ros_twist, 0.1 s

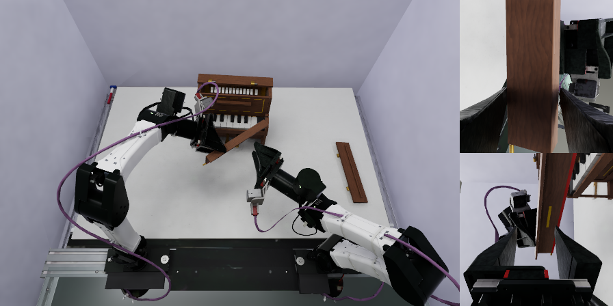R 271 -63 258, 57 82 3, 4 1 -100, 54. L 288 42 242, -4 -93 -36, -36 -32 88, 55. Camera -159 19 971, 51 -1 -86, 1 -100 1

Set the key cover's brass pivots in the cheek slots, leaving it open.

right_twist: {linear: {x: 0.015, y: 0.019, z: -0.002}, angular: {x: 0.00, y: 0.01, z: -0.05}}
right_gripper: {position: 0.055}
left_twist: {linear: {x: 0.002, y: -0.004, z: -0.001}, angular: {x: 0.00, y: 0.00, z: 0.00}}
left_gripper: {position: 0.014}
